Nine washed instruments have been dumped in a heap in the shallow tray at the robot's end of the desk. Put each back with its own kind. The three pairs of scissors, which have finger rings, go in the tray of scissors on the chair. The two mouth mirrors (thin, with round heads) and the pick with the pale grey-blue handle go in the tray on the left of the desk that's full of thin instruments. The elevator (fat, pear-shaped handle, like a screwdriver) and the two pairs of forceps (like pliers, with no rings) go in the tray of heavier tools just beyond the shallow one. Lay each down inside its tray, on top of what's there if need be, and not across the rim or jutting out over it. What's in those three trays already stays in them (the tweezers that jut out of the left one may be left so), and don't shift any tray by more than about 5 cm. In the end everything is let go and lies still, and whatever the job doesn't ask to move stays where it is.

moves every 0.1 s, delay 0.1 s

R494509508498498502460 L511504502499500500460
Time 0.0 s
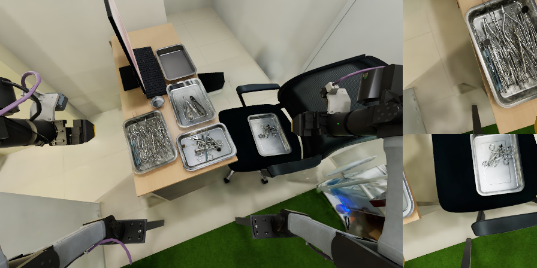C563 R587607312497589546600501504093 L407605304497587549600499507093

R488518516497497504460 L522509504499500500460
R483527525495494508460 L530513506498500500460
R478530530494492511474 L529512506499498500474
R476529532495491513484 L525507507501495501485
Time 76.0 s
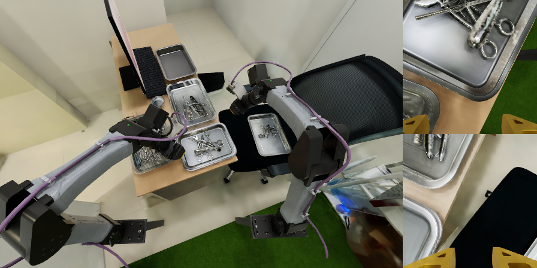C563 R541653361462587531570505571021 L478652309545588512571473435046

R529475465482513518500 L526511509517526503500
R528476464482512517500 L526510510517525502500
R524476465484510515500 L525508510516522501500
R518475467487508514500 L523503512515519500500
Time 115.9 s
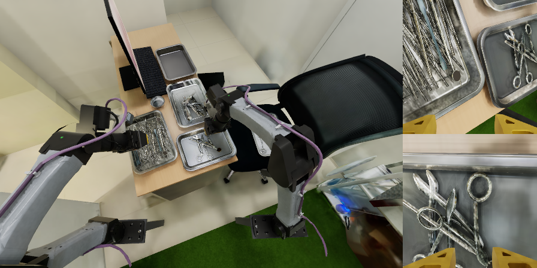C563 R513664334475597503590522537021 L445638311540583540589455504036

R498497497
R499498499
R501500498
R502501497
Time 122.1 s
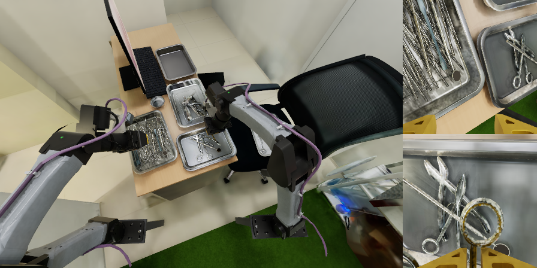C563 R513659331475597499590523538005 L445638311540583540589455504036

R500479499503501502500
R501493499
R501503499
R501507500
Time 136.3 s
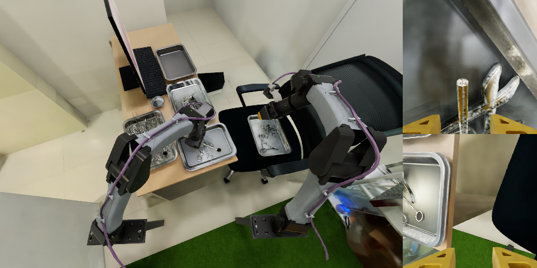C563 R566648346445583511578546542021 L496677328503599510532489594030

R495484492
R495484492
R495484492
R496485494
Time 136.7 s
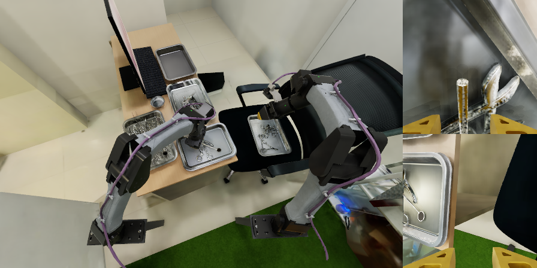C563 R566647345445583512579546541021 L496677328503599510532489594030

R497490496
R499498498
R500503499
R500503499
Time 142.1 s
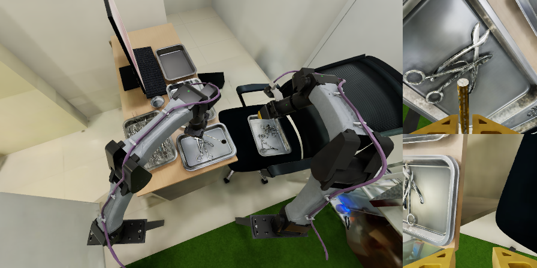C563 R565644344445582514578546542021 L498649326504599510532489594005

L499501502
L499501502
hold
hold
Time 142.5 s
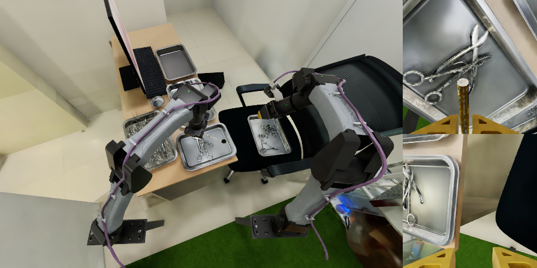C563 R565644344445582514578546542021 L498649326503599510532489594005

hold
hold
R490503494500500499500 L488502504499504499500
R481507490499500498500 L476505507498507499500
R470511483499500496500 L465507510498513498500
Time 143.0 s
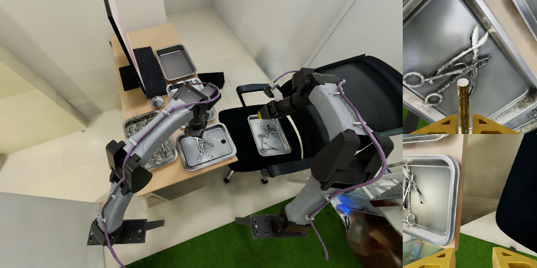C563 R564645343444582513578547541021 L497651326501600509533491594005

R463509481500500494500 L459499517500517493500
R468501485504501493500 L468486519503518489500
R470498489506502492500 L476480518505520487500
R471502489505503491500 L481483514505522487500
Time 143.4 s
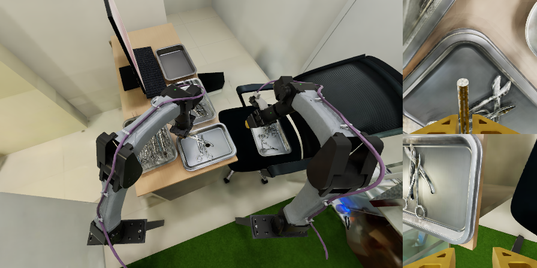C563 R552651336447585504578547541021 L481658329498600501542500591005

R471505488504503491500 L480488511503522488500
R469507487503503491500 L478490512503522488500
R469506487503504491500 L477489514503522488500
R470505488504504491500 L478488512504522488500
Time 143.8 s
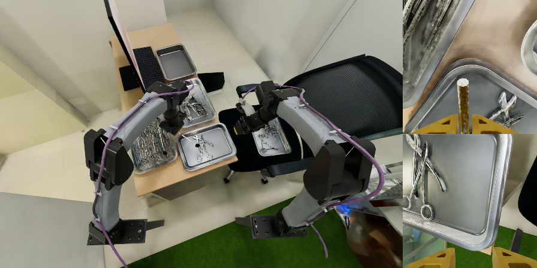C563 R539655329455589500581541542021 L471660333504600497559500581005

R469505487504504491500 L478488511504523488500
R469505487504504491500 L477490510504523488500
R470505488504504491500 L478489511504522488500
R470506487504504492500 L475492511504522488500
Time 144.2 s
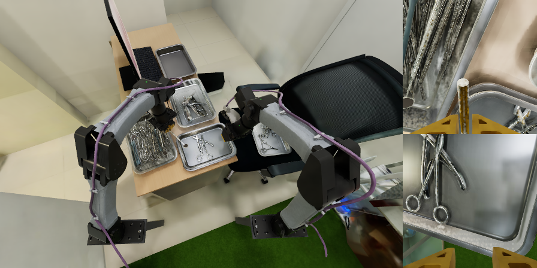C563 R529658323462593498583535543021 L463660336508600495571498571005

R470509487503505492500 L473495511503523488500
R472511489503505492500 L474498510503522488500
R474513490502505493500 L472504510502522489500
R478515494502505494500 L474510509501521489500
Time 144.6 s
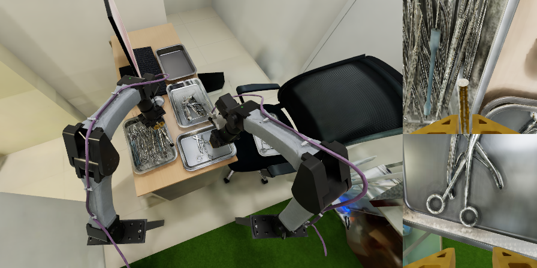C563 R516659315469595496585529544021 L450660340514599495582491556005

R481513498503505495500 L477513508500519490500
R486508503504505497500 L485510504500515491500
R492503507505504498500 L492510503500511492500
R496500510506504499500 L497509502501508492500
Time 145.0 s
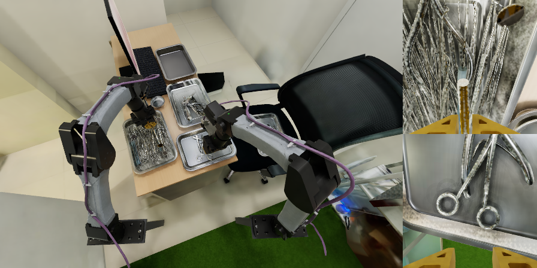C563 R512663312473596494587527542021 L442665342517598492589488545005

R497499511506503500500 L498511502500506493500
R496498510506503500500 L498513502500504493500
R496499509505502500500 L498514502501503494500
R497499508505502500500 L501513502501503494500
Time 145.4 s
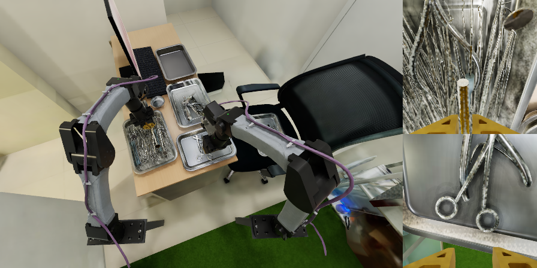C563 R512663313474596497588525541021 L441667342517598490590488542005

R498499505503501501500 L503513502502502494500
R499499503 L504513504502502494500
L505514503502501494500
L505510504502501494517
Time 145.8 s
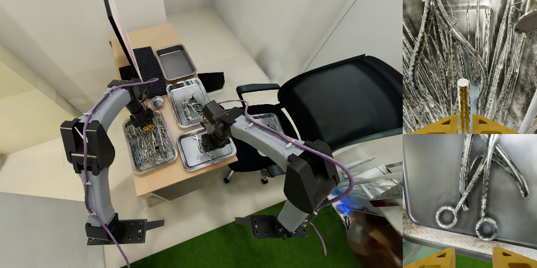C563 R511663315473596500588525540021 L440670342517598490591488541005

L505509503502501494517
R501499498 L505506503502501494511
R501499498 L505506502501501494500
R501499498 L505505502501501494500
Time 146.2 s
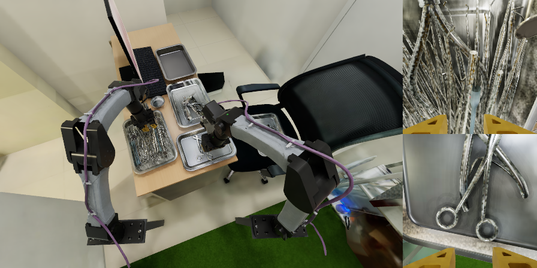C563 R511663315473596500588525540021 L440671342517598491591488541021

R501499498 L505506502501501494500
R501500498 L503505502501501495500
L502504502501501496500
R501500498 L500502502
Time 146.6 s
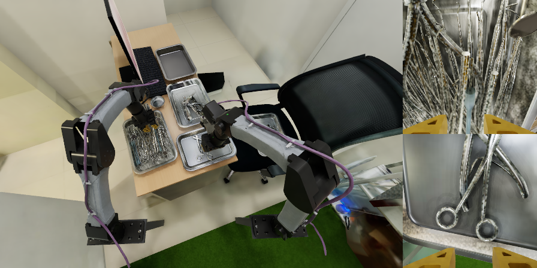C563 R511663315473596500588525540021 L442672342522597491590484540021

R501500498
hold
hold
hold
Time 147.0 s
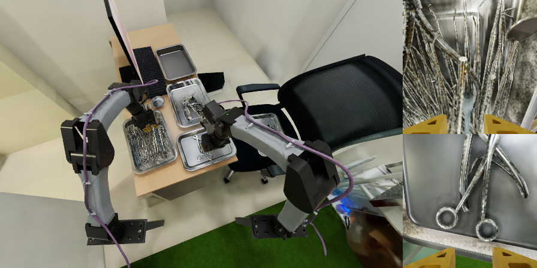C563 R511663315473596500588525540021 L442672343523597492590482539021

hold
hold
hold
hold
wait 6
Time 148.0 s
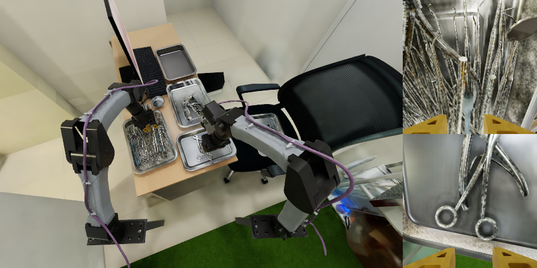C563 R511663315473596500588525540021 L442672343523597492590482539021

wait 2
R500511502 L498490500
R498522504 L496480500
R497529506 L495466495501499500500
R494533509 L494454491503498499500
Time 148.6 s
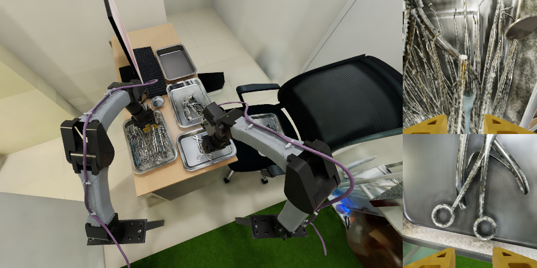C563 R512665314474596499588524540021 L441671343523597492590482540021

R494530509 L495456488503498499500
R495533509 L498448483507497497500
R495533508 L501445476509496495500
R495532508 L504448471510495494500
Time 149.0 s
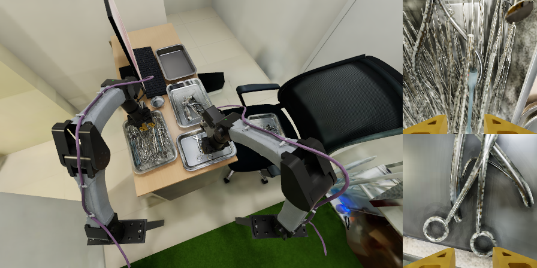C563 R511670315473596500588525541021 L440665339524597492589481541021

R496531507 L506451476513494493500
R497528506 L508456480515493492500
R497525505 L509460482516492491500
R498522504 L510462482516492491500
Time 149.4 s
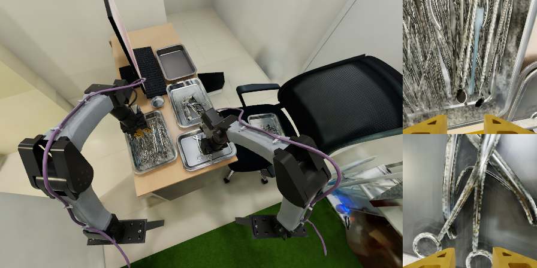C563 R510675316473596501588525541021 L441655327528596498587476543021

R498519504 L511462482516492491500
R499518503 L511463483516493491500
R499518502 L511466486515494492500
R500518502 L511469489514495492500
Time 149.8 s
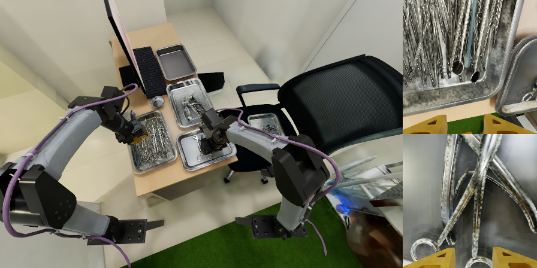C563 R510676317472596501588525541021 L442649318533594507583467546021

R500518502 L510474496511496494500
R500515501 L509476497510496494500
R500507501 L508477498509497495500
R499501501 L508478496509497495500
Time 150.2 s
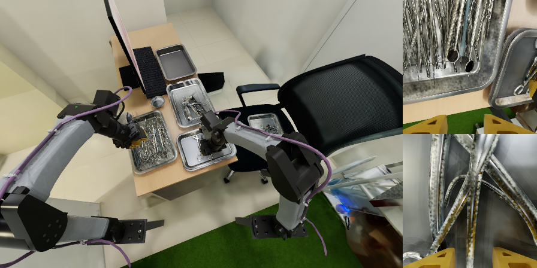C563 R510680317473596500588524540021 L443646313536592513579462548021

R500501501 L508477497510498496500
R500501501 L508478496509498496500
L509478497509499496500
L509478497509499496500
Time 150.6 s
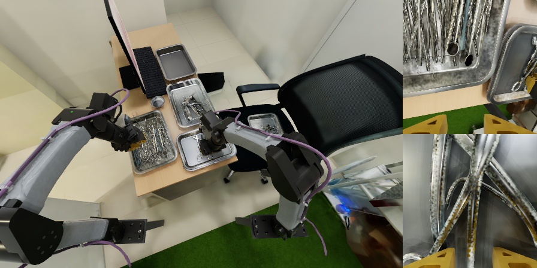C563 R509680317473596500588525540021 L443644311536592516578461548021

L509479498509499496500
L509481500508499496500
L508482502508500496500
L508484503507500496500
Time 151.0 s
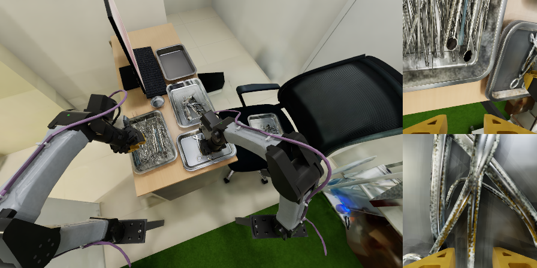C563 R509680317473596500588525540021 L443643310537591517577460549021

L508484503507500497500
L507484504508500497500
L506485503507500497500
L504490503505500498500
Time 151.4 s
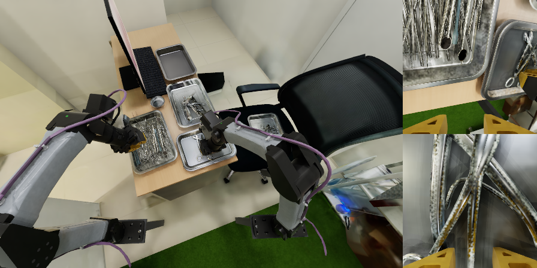C563 R509680317473596500588525540021 L444640310539590520577457547021

L502496502
L501500502
hold
hold
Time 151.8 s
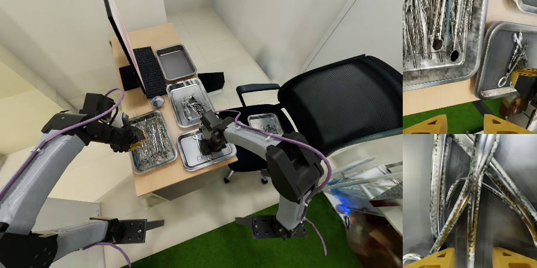C563 R509680317473596500588525540021 L445638310540589523576454546021

hold
R500501500500499499495
R500501500500499499495
R500501500500500499494
R500501500500500500494
R500500500500500500494
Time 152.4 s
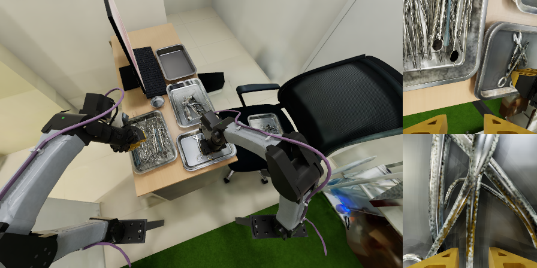C563 R510680317473596500588524541015 L445638310540589523576454546021

R500500500500500500495
R500500500500500500495
R500500500500500500495
R499499500500500500495
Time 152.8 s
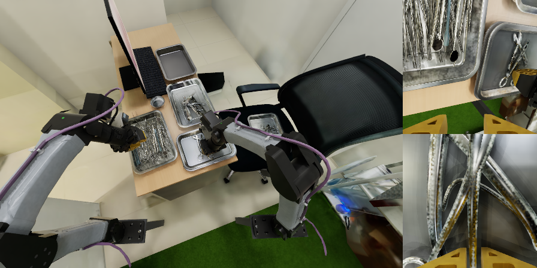C563 R510680317473596500588524541005 L445638310540589523576454546021

R500499500500500500495
hold
R499494500500500500507
R500489500
R500480500
R499471502
R499458504
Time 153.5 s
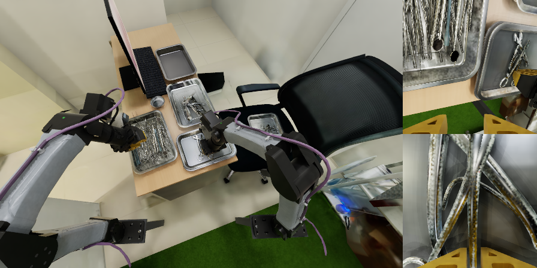C563 R510680317474597499588524540005 L445639310540589523576454546021

R500448507
R502438509
R504432508
R507433507
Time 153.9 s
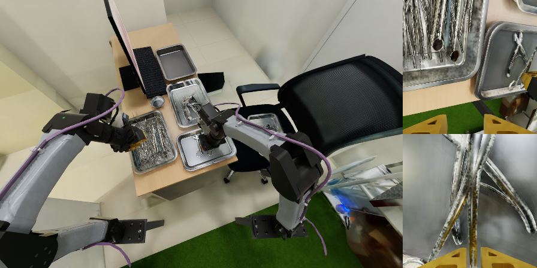C563 R508670320474597499588524541005 L445639310540589523576454546021

R510437505
R510453499
R509466496
R508476494
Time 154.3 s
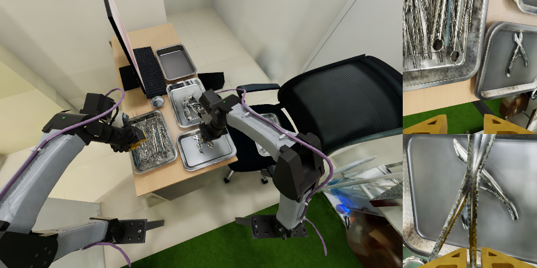C563 R509659323474597499588524541005 L445639310540589523576454546021

R506477496
R504477499503500502500
R503476500503500502500
R502477501503500503500
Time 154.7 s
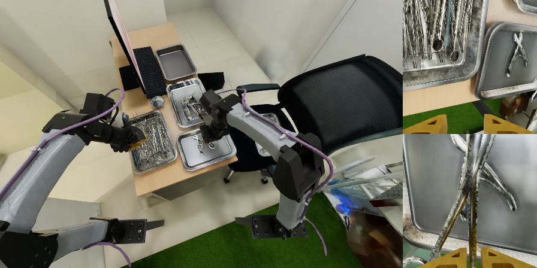C563 R510658321476597497588523541005 L445638310540589523576454546021

R501479501504500503500
R501486500503500502500
R500495499
R499503499
